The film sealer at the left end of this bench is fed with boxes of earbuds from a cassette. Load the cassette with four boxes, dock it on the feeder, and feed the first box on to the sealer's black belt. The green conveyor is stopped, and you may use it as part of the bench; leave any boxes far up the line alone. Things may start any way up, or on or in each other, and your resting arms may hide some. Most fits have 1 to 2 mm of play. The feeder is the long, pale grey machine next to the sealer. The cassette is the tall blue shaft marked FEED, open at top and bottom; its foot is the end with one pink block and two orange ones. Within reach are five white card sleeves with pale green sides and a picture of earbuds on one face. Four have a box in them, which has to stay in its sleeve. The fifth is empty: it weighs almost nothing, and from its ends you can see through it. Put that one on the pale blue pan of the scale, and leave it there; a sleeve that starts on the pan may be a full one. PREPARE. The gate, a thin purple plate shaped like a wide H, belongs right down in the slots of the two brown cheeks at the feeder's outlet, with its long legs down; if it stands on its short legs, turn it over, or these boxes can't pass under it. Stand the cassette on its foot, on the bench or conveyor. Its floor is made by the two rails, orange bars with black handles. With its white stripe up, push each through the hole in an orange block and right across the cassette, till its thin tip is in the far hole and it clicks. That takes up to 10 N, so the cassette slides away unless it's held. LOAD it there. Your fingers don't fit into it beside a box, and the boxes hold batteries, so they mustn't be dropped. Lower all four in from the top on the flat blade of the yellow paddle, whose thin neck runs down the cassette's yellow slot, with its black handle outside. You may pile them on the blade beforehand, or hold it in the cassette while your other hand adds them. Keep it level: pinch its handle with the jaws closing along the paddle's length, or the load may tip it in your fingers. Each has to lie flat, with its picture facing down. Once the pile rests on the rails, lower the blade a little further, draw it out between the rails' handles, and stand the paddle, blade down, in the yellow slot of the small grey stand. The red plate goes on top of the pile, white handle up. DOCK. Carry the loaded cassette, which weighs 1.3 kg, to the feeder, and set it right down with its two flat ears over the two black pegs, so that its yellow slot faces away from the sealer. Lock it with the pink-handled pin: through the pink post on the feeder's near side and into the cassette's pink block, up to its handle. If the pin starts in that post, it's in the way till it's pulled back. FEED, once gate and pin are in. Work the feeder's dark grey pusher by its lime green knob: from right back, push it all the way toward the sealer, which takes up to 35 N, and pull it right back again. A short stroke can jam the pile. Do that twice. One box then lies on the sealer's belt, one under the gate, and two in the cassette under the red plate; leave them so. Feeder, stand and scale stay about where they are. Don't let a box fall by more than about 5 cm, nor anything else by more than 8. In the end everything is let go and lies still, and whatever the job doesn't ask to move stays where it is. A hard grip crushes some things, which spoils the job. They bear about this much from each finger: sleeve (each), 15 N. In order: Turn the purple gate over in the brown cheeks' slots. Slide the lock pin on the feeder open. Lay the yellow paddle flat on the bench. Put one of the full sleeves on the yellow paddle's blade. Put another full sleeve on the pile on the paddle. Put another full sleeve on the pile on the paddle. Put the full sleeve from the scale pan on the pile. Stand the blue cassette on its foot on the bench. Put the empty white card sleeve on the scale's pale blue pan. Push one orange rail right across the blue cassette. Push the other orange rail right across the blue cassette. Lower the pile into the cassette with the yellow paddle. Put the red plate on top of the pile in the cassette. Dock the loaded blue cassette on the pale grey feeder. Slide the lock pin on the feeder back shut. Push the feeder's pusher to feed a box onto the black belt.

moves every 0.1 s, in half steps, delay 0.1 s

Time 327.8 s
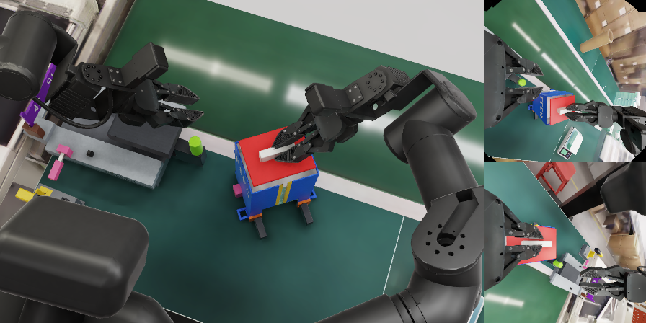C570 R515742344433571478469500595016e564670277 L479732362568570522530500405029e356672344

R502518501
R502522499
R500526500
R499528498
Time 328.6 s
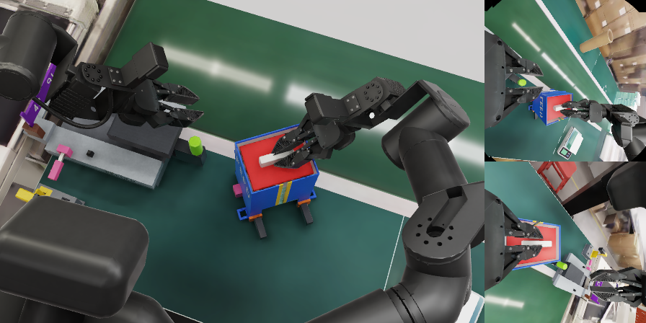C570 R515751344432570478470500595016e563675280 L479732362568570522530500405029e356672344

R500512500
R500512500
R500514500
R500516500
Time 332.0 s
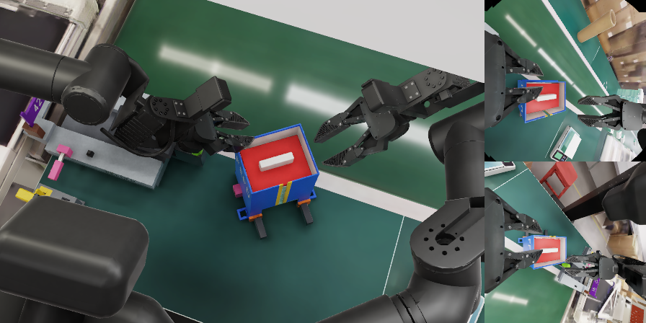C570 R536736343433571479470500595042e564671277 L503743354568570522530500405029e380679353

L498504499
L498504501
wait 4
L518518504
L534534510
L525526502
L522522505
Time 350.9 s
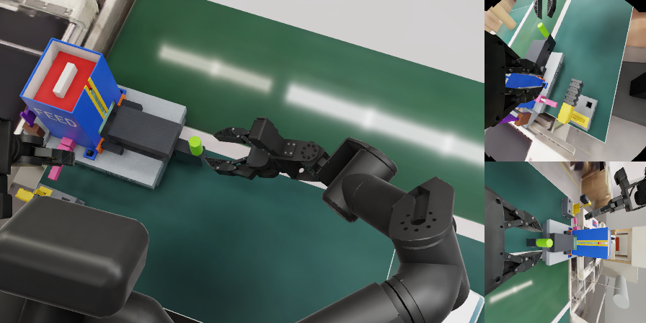C570 R482767357418550528532499595052e562678281 L408764346528594521404526512028e319682296

L461550488506516521500
L468542488503512518500
L484528488498506509500
L487526489500504506500
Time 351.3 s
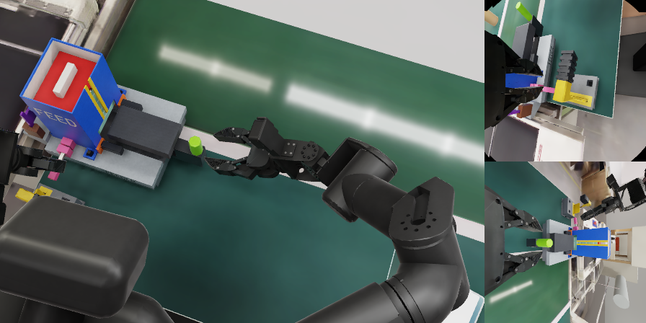C570 R482767357418550528532499595052e562678281 L401771347517595525404511524028e319682298

L483526492502506508500
L484526486500506508500
L488524487498504507500
L491522488497502505500
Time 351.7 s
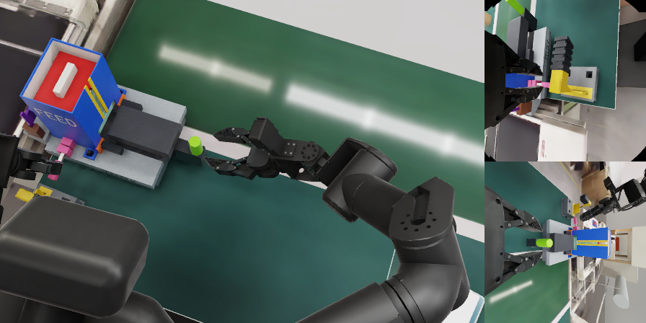C570 R482767357418550528532499595052e562678281 L398774347514595527404505529028e319682298

L489520490499502504500
L489520489499502504500
L488520487497502505500
L493518488
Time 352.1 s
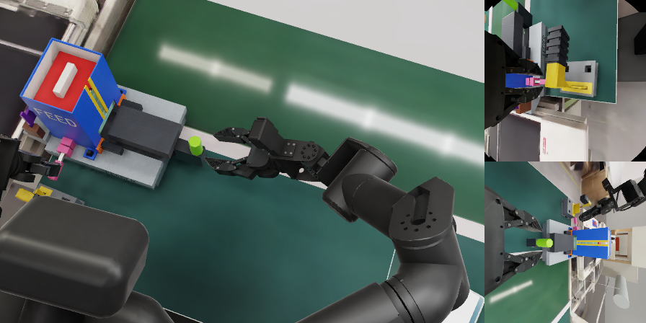C570 R482767357418550528532499595052e562678281 L396776348511595529405501532028e319682299

L495516489
L499512488
L499512488
L499510488
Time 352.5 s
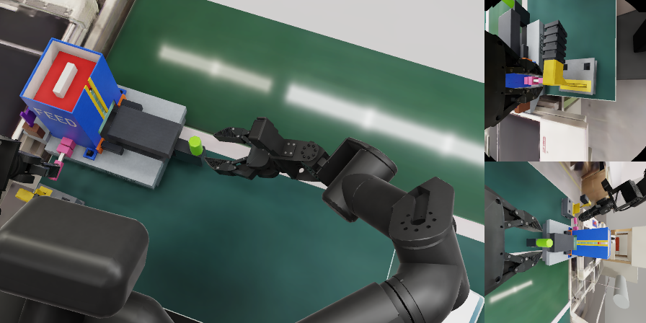C570 R482767357418550528532499595052e562678281 L395777347509595529406500533028e320682299

L499510488
L500506494
L501504498
hold
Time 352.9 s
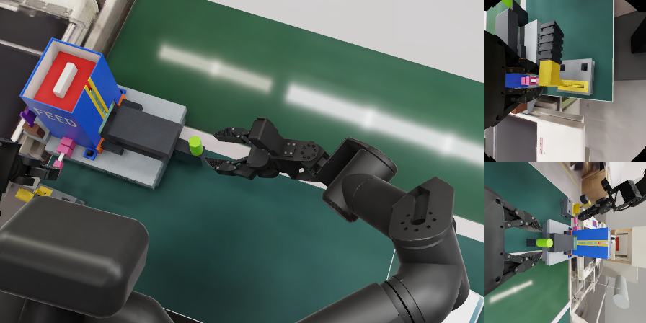C570 R482767357418550528532499595052e562678281 L395778346509596527405500532028e320682299

hold
hold
hold
L503512503500500500513
L503522505500500500513
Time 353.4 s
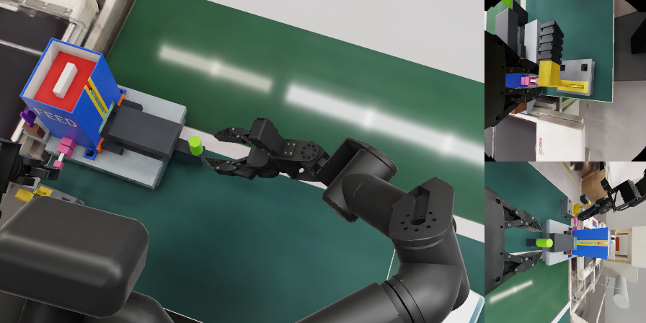C570 R482767357418550528532499595052e562678281 L395778346510596527405500532030e320682300

L503524503501500502510
L501514502
L500512500
L499512502
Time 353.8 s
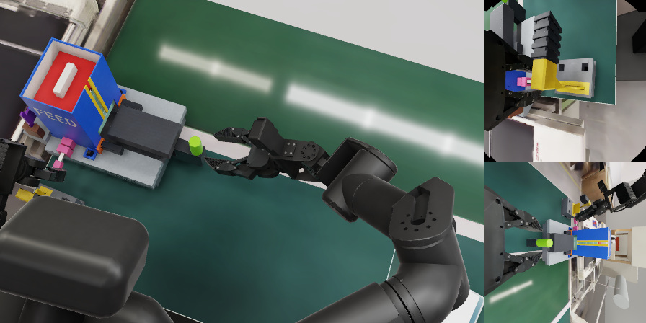C570 R482767357418550528532499595052e562678281 L396782347509596527405500532041e321683303

L501514502
L501514502
L499514502500498500500
L499512502
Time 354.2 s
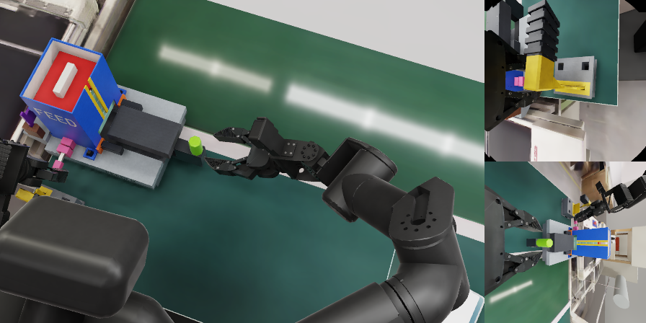C570 R482767357418550528532499595052e562678281 L396784347509596527405500532041e321683304

L500508500
L500502500
hold
hold
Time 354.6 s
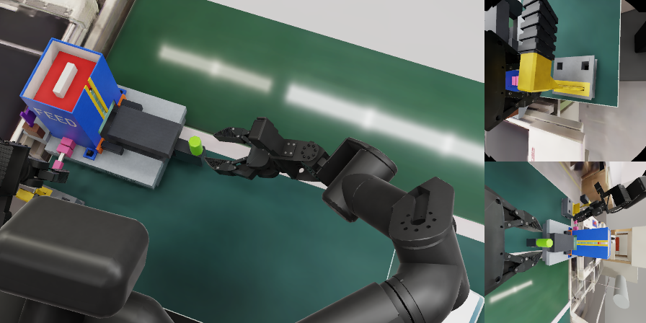C570 R482767357418550528532499595052e562678281 L396786347509596527405500531041e321684305

hold
L500500500500500500460
L500500500500500500460
L500500500500500500469
L500500500500500500486
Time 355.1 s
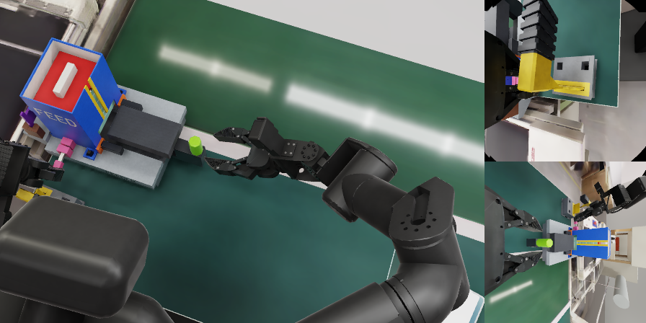C570 R482767357418550528532499595052e562678281 L396786347509596527405500531015e322684305

L500500500500500500486
L500500500500500500486
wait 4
L501492504496502501490
L502486508492502502490
L504482515493504504490
L504484515
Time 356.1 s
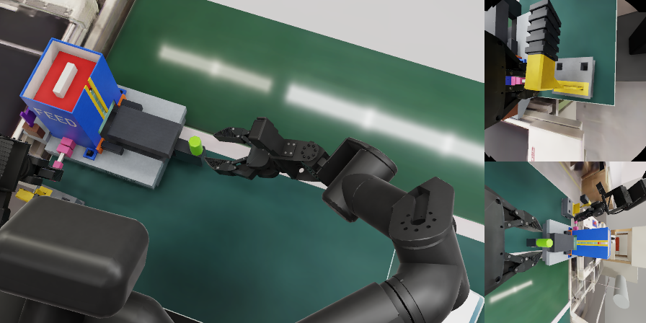C570 R482767357418550528532499595052e562678281 L395785347508597522405500532016e322683306

L506486521
L508488523
L512490528
L512490530
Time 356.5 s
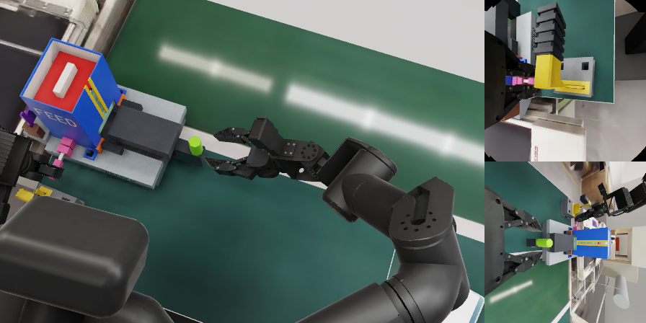C570 R482767357418550528532499595052e562678281 L396784348507598520405500533016e323683309

L510490530
L510490528
L509490525
L509490525
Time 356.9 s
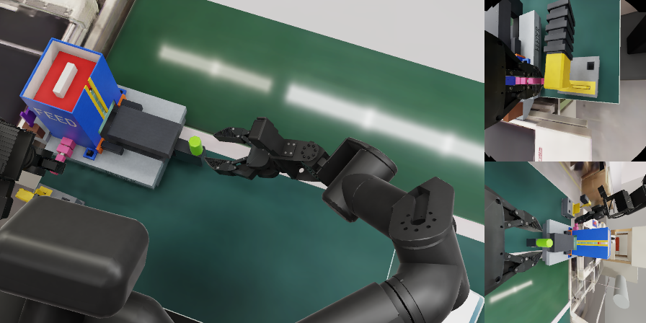C570 R482767357418550528532499595052e562678281 L397784351507598520405500532016e324683311

L507496517502500499490
L503500512
L503500510
L503500510
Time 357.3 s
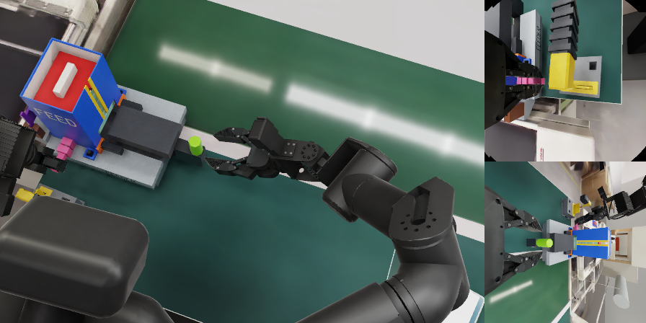C570 R482767357418550528532499595052e562678281 L397785352507598520405500533016e325683312

L503498510
L503498510
L503498510
L503498510
L503498510
L503498510
L503498510
R477512508 L503498510502500499527
R455526516 L503498510502500499527
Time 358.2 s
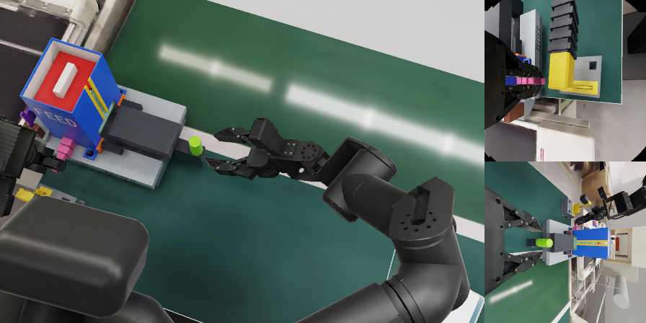C570 R482767357418550529533499595052e561679282 L397785352507598520405500533017e325683312

R440536514499498502500 L502498508502500499523
R442540514 L503496503500500500509
R465526507 L499468496
R485508500 L495440489
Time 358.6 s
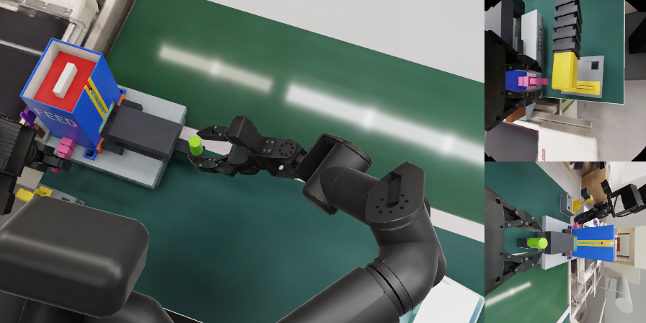C570 R472774360418550528532500595052e557683288 L397783353507598521405500532041e325683312

L497450488
L497452490
L496450485
L497450490
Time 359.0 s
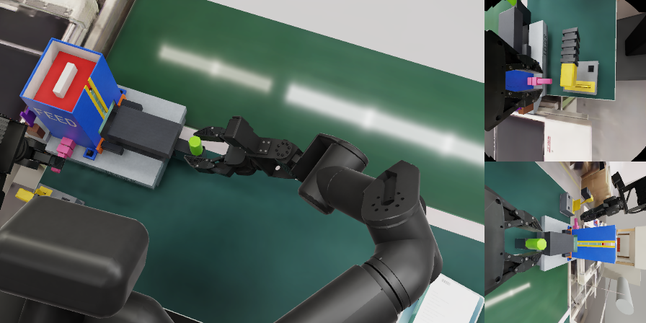C570 R471774360418550528532500595052e556684289 L396773350507598520405500532041e322682308

L498470494
L497476495
L495476491
L498474492
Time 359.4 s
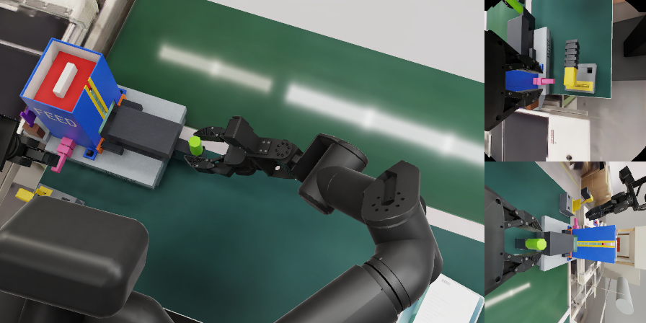C570 R471774360418550528532500595052e556684289 L396767349507598521405500532041e321681305

L498480494
L498484494
L497486495
L498486494
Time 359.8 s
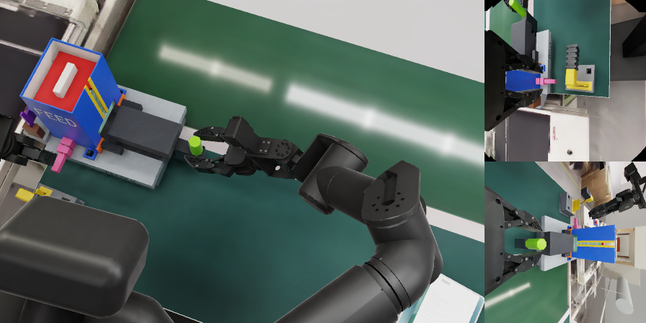C570 R471774360418550528532500595052e556684289 L396763349507598521405500532041e321681303

L498486494
L498486494
L497492495
L497498497
